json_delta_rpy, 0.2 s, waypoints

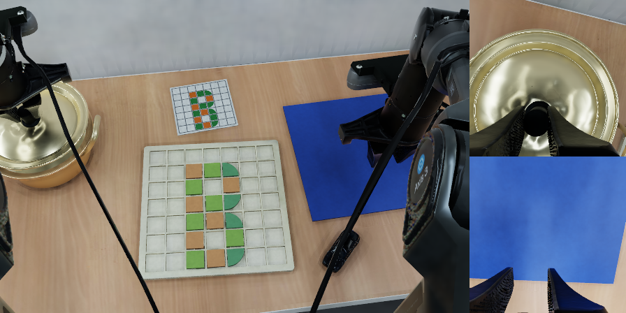R 291 -262 82, -2 1 -100, 4 -100 -1, 34. L 405 251 114, 20 5 -98, 24 -97 -1, 22. Camera -31 -5 655, 51 -6 -86, -11 -99 0

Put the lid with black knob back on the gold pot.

{"right": {"position": {"x": 0.0, "y": 0.1, "z": -0.1}}, "left": {"position": {"x": -3.0, "y": 0.0, "z": -11.4}, "rotation": {"roll": -0.3, "pitch": 0.7, "yaw": 0.2}, "grip": 0.11}}
